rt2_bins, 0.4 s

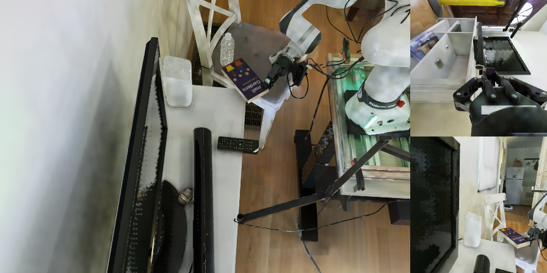R 333 -166 62, 56 83 1, -2 0 100, 27. Camera 520 712 1296, 3 -46 -89, -100 -7 1

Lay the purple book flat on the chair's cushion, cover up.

0 113 85 128 128 128 128 255
